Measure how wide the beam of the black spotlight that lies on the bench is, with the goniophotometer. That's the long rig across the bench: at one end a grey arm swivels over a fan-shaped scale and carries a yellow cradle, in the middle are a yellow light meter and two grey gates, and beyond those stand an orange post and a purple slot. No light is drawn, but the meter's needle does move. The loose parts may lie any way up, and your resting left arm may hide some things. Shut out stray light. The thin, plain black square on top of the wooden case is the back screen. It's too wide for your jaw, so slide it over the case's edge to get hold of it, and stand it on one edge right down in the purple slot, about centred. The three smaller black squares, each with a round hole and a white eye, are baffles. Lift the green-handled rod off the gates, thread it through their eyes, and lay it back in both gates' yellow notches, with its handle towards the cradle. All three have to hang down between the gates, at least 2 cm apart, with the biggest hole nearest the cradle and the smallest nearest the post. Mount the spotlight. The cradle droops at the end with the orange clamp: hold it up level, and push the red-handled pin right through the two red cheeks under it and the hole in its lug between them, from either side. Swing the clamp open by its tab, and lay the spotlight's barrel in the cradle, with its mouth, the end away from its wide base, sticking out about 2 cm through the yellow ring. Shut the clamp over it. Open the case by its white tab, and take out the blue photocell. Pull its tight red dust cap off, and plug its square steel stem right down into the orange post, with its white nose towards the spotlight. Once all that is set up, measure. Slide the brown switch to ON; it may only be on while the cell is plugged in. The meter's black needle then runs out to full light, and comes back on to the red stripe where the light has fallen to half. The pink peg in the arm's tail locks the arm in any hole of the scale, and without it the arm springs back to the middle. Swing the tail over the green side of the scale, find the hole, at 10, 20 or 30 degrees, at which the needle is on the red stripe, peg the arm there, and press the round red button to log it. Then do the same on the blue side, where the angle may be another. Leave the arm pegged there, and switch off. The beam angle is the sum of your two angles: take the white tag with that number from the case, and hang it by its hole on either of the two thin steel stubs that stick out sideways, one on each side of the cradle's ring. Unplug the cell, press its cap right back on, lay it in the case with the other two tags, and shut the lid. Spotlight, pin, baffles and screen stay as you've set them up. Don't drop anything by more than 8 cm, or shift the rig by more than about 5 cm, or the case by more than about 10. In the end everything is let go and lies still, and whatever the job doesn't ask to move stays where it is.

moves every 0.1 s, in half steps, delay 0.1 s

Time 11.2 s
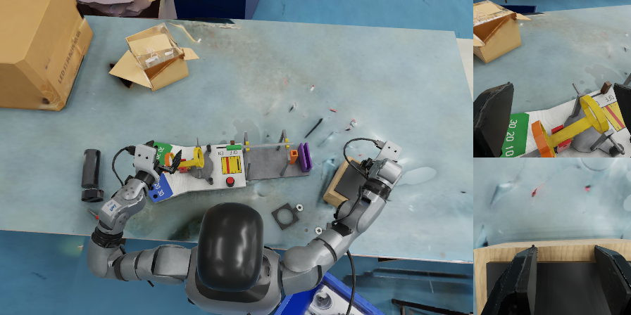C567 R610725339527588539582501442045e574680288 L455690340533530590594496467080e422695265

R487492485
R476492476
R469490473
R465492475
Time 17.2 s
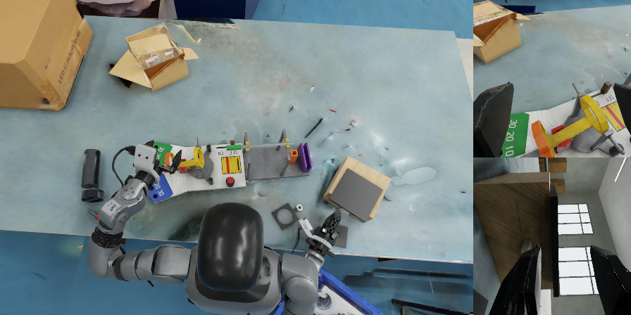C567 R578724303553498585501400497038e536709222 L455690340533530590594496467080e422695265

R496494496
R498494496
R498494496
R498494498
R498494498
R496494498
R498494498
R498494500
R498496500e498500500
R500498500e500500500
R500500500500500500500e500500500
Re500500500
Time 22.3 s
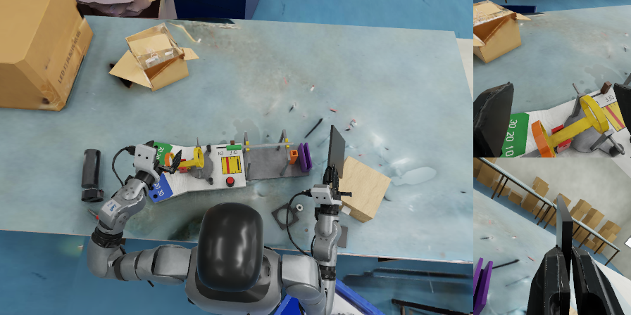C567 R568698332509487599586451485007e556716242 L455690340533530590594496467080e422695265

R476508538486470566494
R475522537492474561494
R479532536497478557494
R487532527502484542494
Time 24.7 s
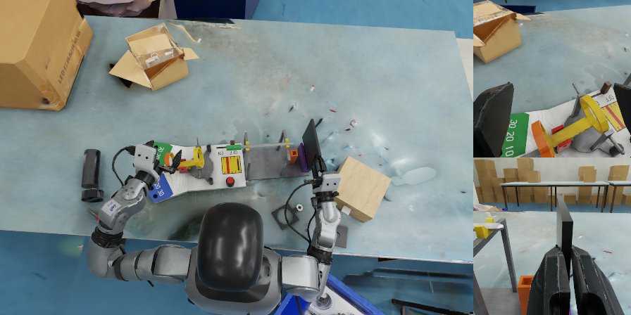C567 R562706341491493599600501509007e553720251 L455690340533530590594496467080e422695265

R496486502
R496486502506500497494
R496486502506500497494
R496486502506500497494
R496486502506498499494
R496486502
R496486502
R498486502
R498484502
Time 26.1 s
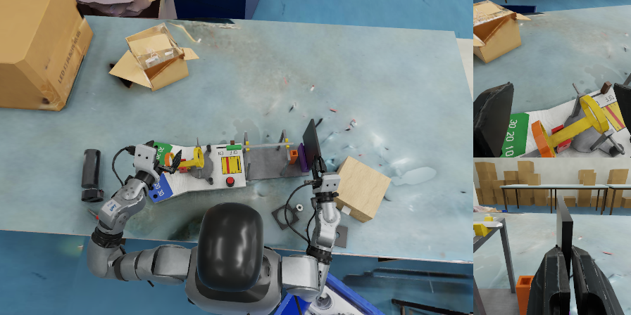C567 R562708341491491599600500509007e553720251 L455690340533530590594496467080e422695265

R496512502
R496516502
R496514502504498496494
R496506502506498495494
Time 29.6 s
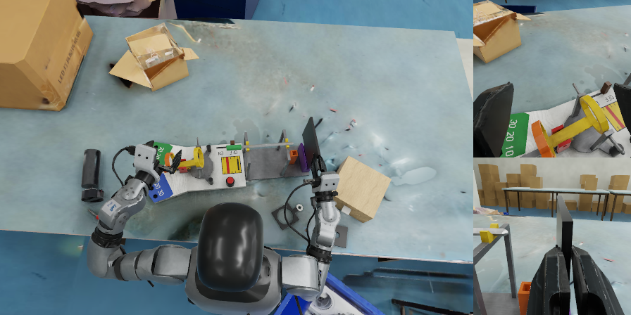C567 R561703341489488599599497510007e553720252 L455690340533530590594496467080e422695265

R504498500
R506498499
R506498499
R506498499
R504498500
R504498500
R504498500
R504500500
R504500500
R506500499
R504500500
R508510499496502502494
R510522499492504505494
R510528499493504507494
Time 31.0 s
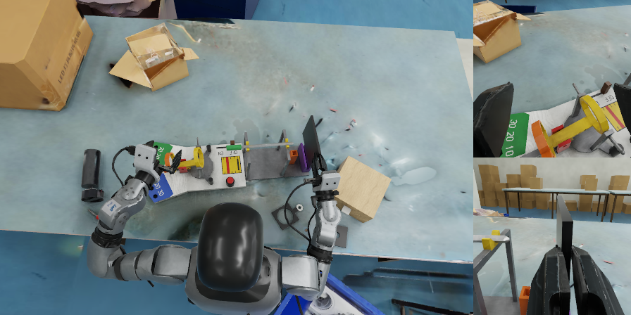C567 R561703341490489599599498510007e554720252 L455690340533530590594496467080e422695265

R510530499494502505494
R506528499
R504526500
R504528500
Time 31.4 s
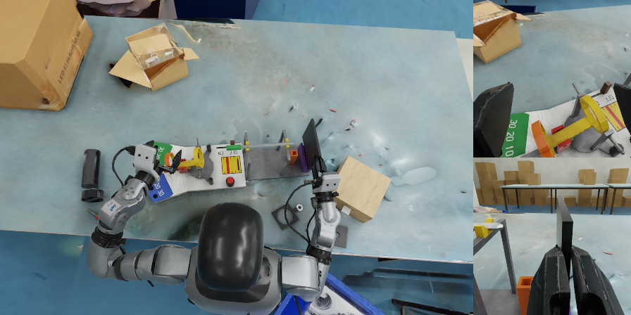C567 R562707341491491599600501509007e552720251 L455690340533530590594496467080e422695265

R504530500
R502530500
R502530500
R502522500
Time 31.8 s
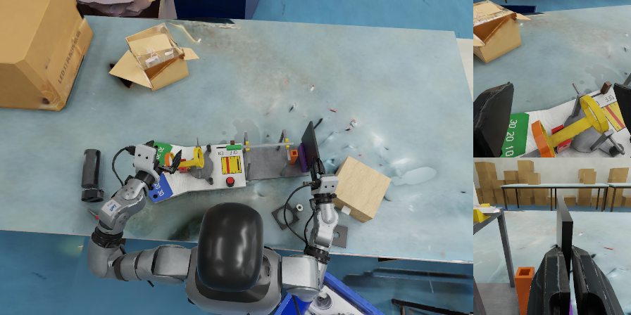C567 R562712341491491599600501509007e551721251 L455690340533530590594496467080e422695265

R502512500
R502506498
R502504498
R502504500
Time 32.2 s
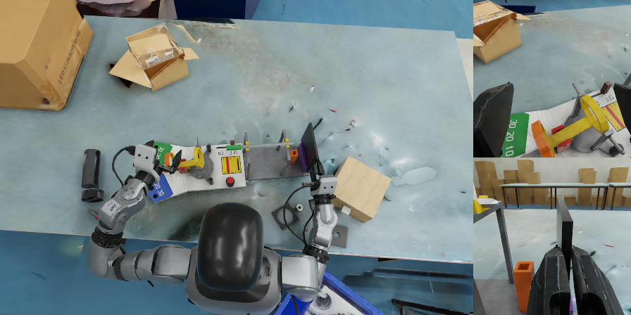C567 R562713341491491599600501509007e551721251 L455690340533530590594496467080e422695265

hold
hold
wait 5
R500502500498502500517
R500500498498502500517
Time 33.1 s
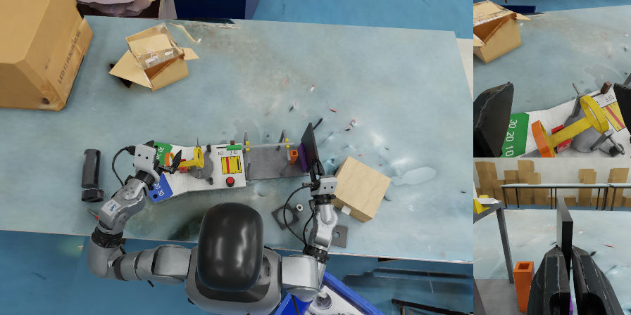C567 R562713341491491599600501509008e551721251 L455690340533530590594496467080e422695265

R500500498498500500513
hold
R502504478
R504506457
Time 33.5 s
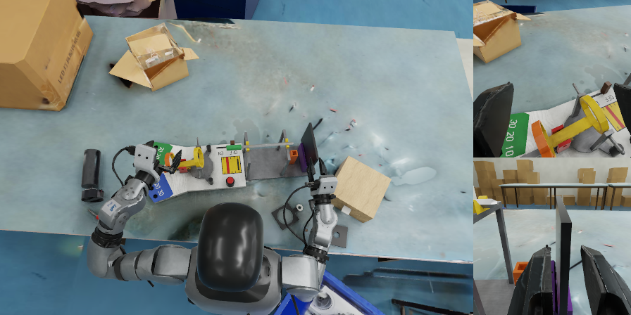C567 R562713340492492599600500508023e550721249 L455690340533530590594496467080e422695265

R493496448503498494500
R477482452511494489500
R442468463517486470500
R413462474520480454500
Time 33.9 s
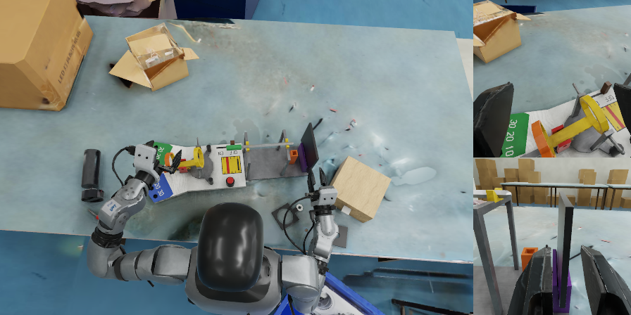C567 R559713332489489599599493511023e549720243 L455690340533530590594496467080e422695265

R386458481525474441500
R374460484528472435500
R368468486530472431506
R367474491530472431506
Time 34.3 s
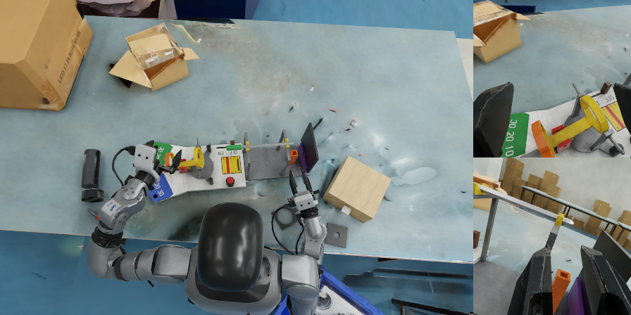C567 R539706329467483593586455522025e547720242 L455690340533530590594496467080e422695265

R365482497528470431505
R413492498518480456500e512502519 Le502504502
R416498500518480456500
R446500499511488473500e514500517 Le500502502
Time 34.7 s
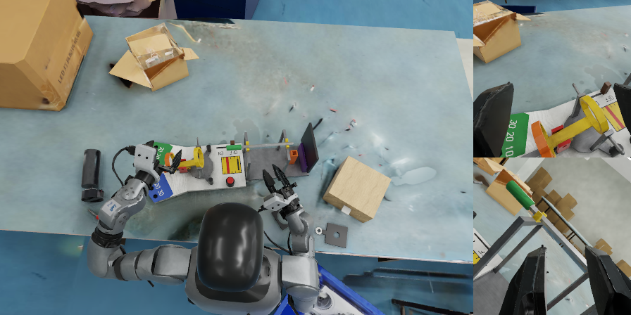C567 R522704330449485585563426524030e548721246 L455690340533530590594496466080e422695265

R420500506516484460500
R402506509519480450500
R381512517526474437500
R378524522524474433500
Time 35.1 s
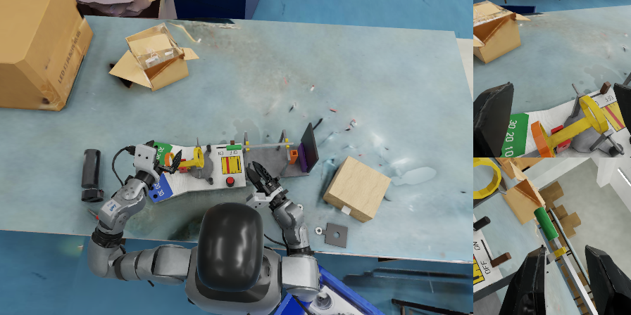C567 R505703332435490575535408519030e549721256 L455690340533530589594496466080e422696265

R380536528522474434500
R384542531522476434500
R401546532519480442500
R414546530517482450500
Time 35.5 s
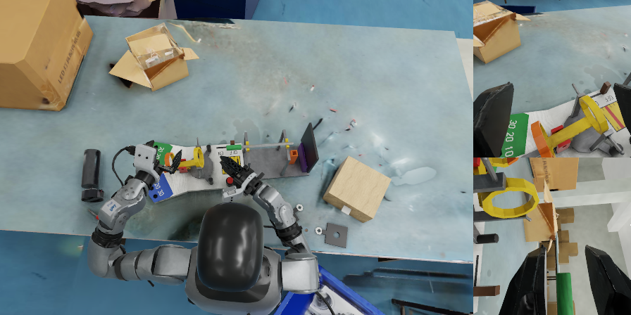C567 R486708337423508564494400505030e547720272 L455690340533530589594496466080e422696265

R436540522511486463500
R454530518507490473500
R475516510503496486500 L482514502498490496495
R488506505501498494500 L464528501497480492495
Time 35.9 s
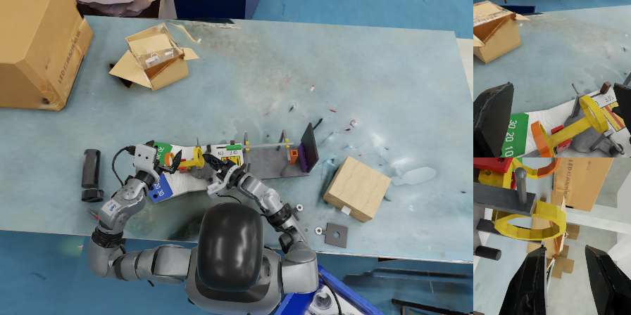C567 R477713341421519558475403499030e544717280 L454691340533530590594495467079e422697264

R496500500 L435548496493462489486
R496494500 L413554492493448489488
R498494502 L401560477491440489482
R498494502 L394564464489436491486
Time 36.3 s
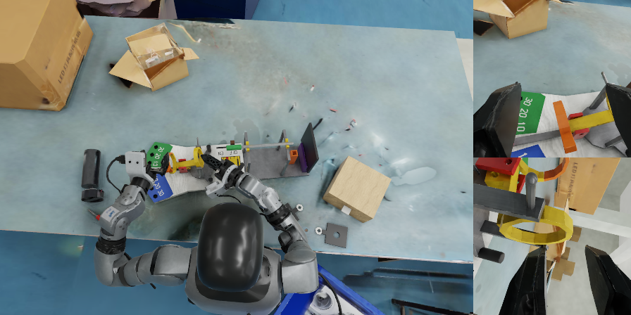C567 R477714341421520558474403499030e543717281 L441702338509535593599484496062e426703258

R498494502 L399564447487436495482
R498494502 L404562437486438497488
R498492502 L414560424484440500486
R498494502 L420560415484442500491
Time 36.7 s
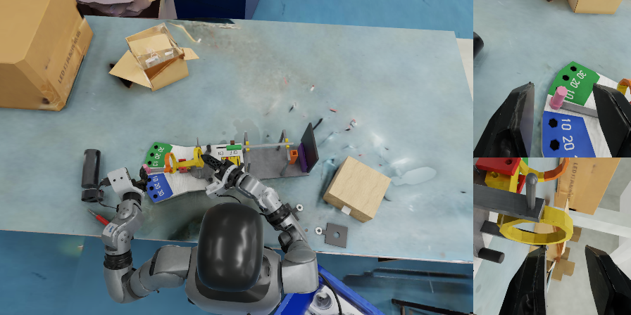C567 R476714340421520558474403499030e543717281 L423716327475546585591482537042e433710248

R498494502 L431560408482444502494
R498496502 L436562402482446504500
R498496502 L448558400482452506500
R498496502 L454560400481454508500
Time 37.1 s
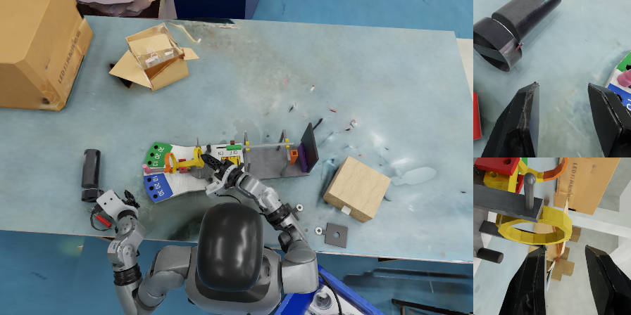C567 R476714341421520558474403499030e543717281 L411729310450556566573487567038e442713239

R498494502 L470550416483464508500
R498494502 L477542428485470507500
L487530447488480505500
L492522461492486505500
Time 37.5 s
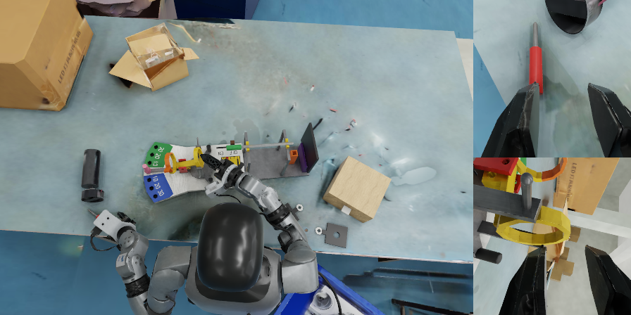C567 R476714341421520558474403498030e543716282 L406738296436560548557495582038e450714233

L498512478494494503500
L501504490
hold
L504498500
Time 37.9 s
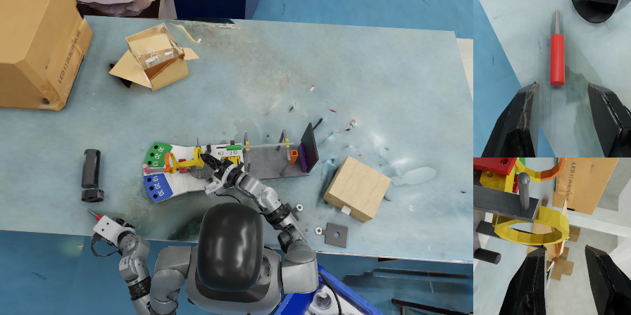C567 R476713341421520558475403498030e543716282 L405739294434561544554498584038e452714232

L504498500
L504498500
L504498500
L504498500
L504498500
L504498500
L504498500
L504498500
L504498500
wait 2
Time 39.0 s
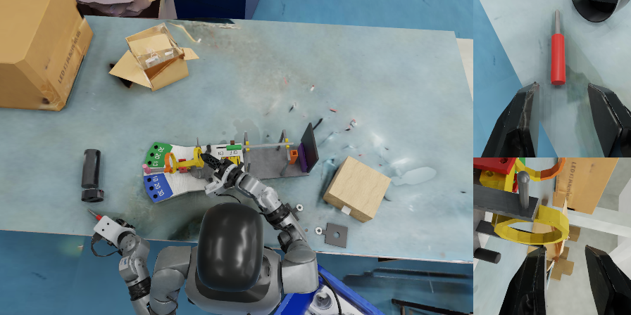C567 R476713341421520558475403498030e543716282 L405739294434561544554499584038e452714232

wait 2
L490508505
L478518506500504502500
L473522507
L474520506
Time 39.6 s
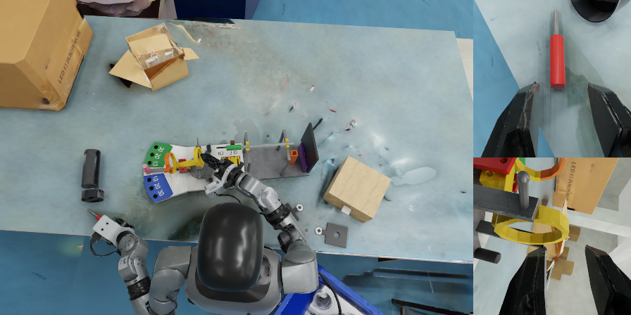C567 R476713341421520558475403498030e543716282 L403741295435561546556499583038e451714233

L479516508
L481514508
L488510505
L492504503
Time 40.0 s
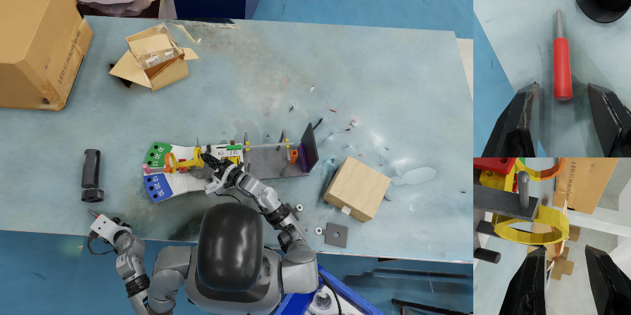C567 R476713341421520558475403498030e543716282 L401744296435561545556499583038e450715234

L496502500500498500462
L496500500500500500462
L496500502500500500477
L496500500500500500487
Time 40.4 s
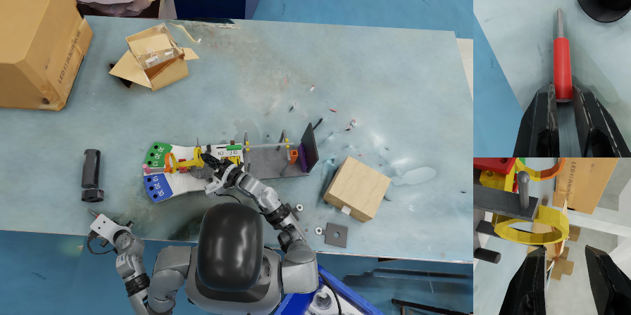C567 R476713341421520558475403498030e543716282 L400744296435561546557499582013e449715234

L498500500500498500487
L498500500500498500487
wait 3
R488504503500498504500 L500478500
R477506508501496506500 L500458500502500500490
R473508511498496504500 L526452498507512489490
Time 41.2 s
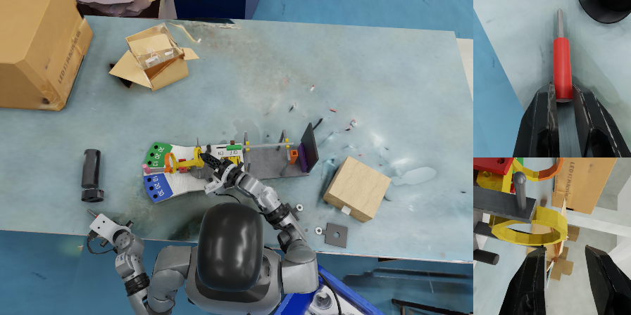C567 R475713342420517558477403498030e542716282 L400741296435561545556499583013e449714233

R475512508 L548462493512522479490
R479510508 L584472496521536464490
R481510510 L609476504529546451490
R489508507 L624478514533550445490
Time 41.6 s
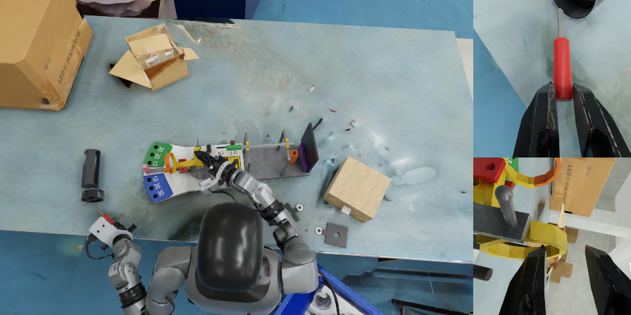C567 R471714344420517557478403498030e539715284 L412737294456566561568480571013e450709227

R494508503 L627478526535552444490
R498504498500500500470 L628482540535552444490
R498502498500500502470 L631488544533552443490
R498500498500498502484 L632492554531550443490
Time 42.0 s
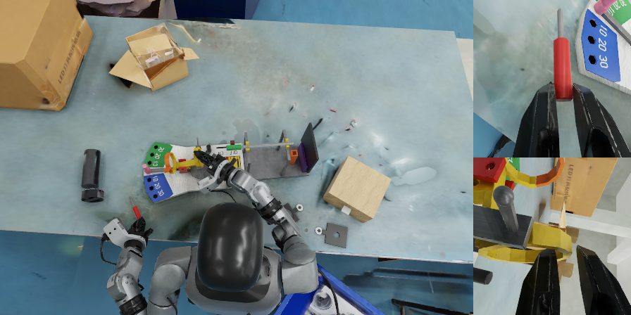C567 R470715344420518557477403498008e539715285 L434733300500558581573445539013e452706225

R498502496500498502493 L632494562529548447490
R498502496500498500493 L616494559524540458490
R498500496500500500493 L599500553517534466490
R500500496499500508493 L572500539510524477490
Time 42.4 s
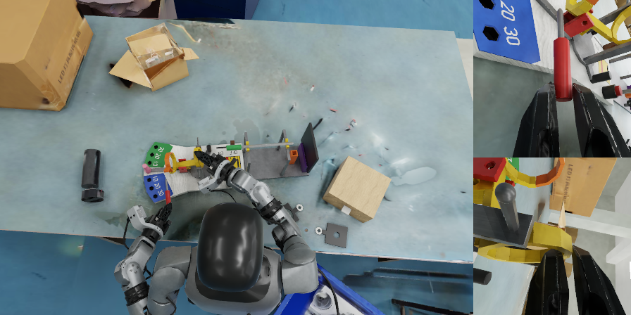C567 R470715344420517557478403498008e539715285 L453731311532541586564424513013e451712230

R502500498498498516493 L553500529506518481490
R502500498498498522493 L531502513503510490490
R504500498496498522493 L516502504501504494490
R504500498494498525493 L508500499
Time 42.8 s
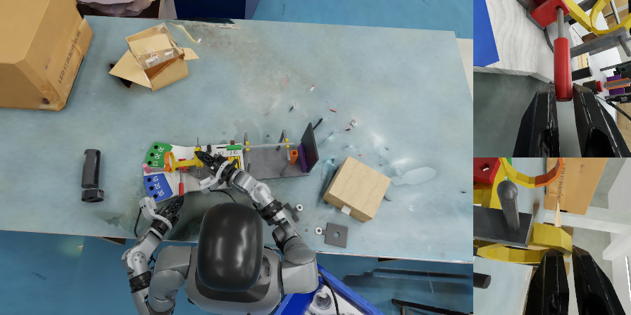C567 R471714344418509557487401497008e539715284 L461732315543535583558419504013e450716235

R504500498494498525493 L506498501
R504500498494498525493 L506496501
R504500498494500523493 L506498501
R502500498495500515493 L506496501
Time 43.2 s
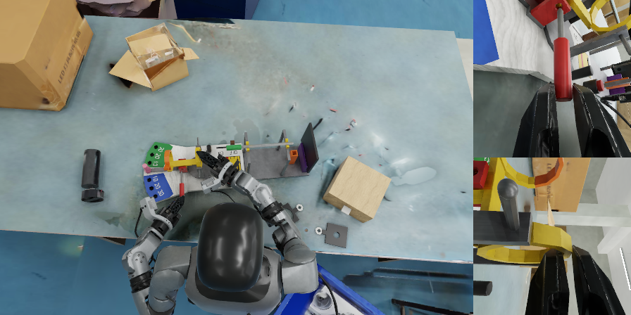C567 R472714345418500557499400498008e539716283 L461732315543535584558419504013e450716235

R500500496497500508493 L506496501
R498502496 L506496501
R498502496 L506496501
L506496501
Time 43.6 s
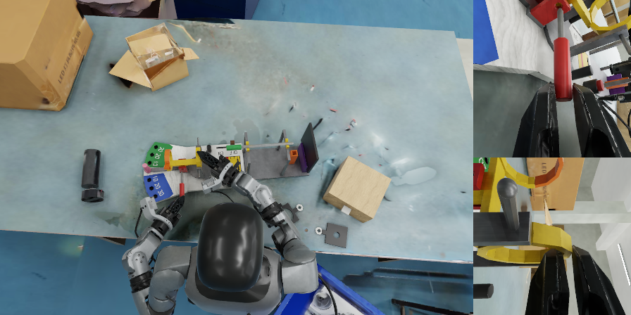C567 R472714345418498557502400499008e539716282 L461732315543535583558419504013e450716235

R498502496 L504496502
R498502496 L504498500
L502498500
hold
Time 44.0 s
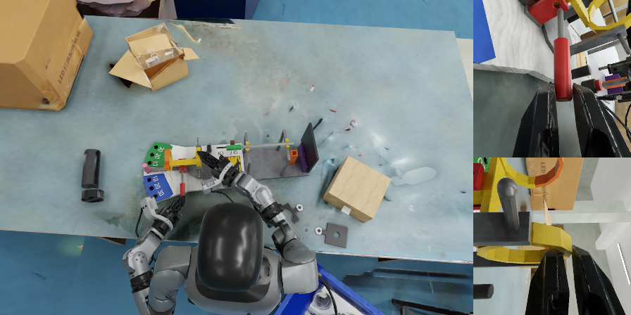C567 R472714345418497557503400499008e539716282 L461731315543534584557418504013e450716235

hold
hold
R500500500 L498502504498502500490
R500500500502500498493 L497506508498504500490
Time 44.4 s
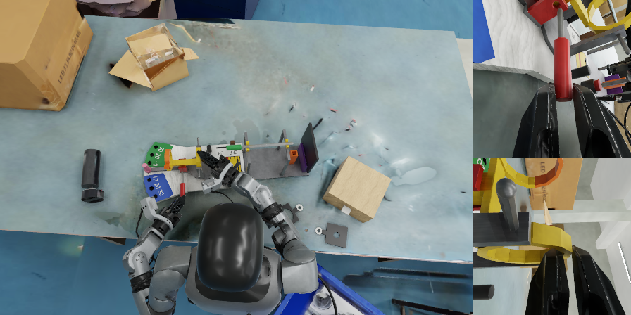C567 R472714345418497557503400500008e539717282 L461731315543534583557418504013e450716235

L496508504
L498506500
L501504506
L499502512
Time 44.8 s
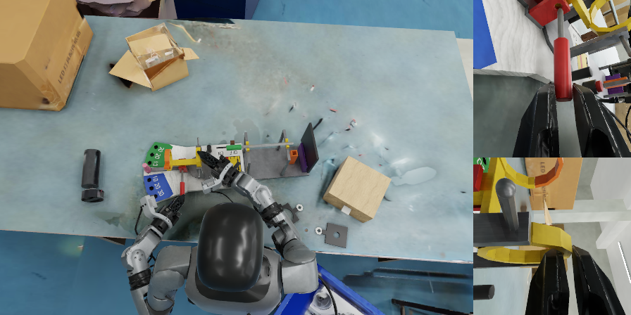C567 R472714345418497557503400500008e539717282 L461732316544534583557418503013e449716237

L500504516
L498504516
L499502512
L501500506
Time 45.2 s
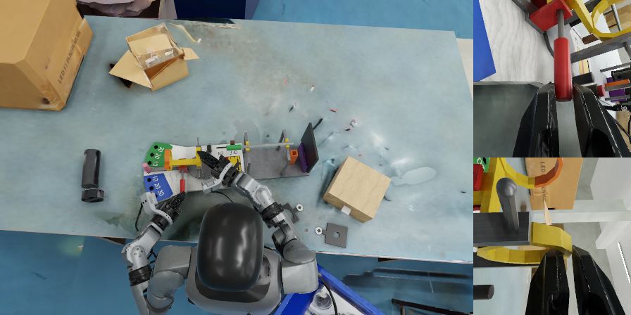C567 R472714345418497558503400499008e539717282 L461732319544535582557418504013e448717239

hold
hold
hold
L499500506
L499500510
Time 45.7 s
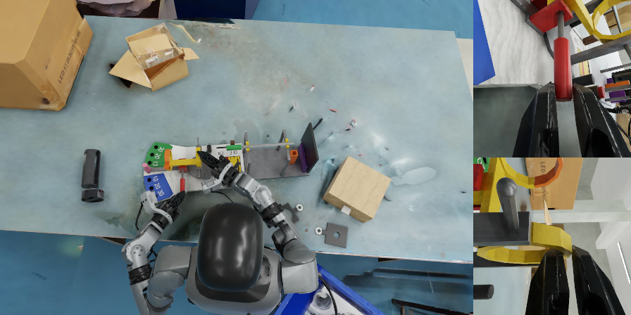C567 R472714345418497558503400499008e539717282 L461732320545535582557418504013e447717240

L499500514500502498490
L499498514
L500500516
L500500518
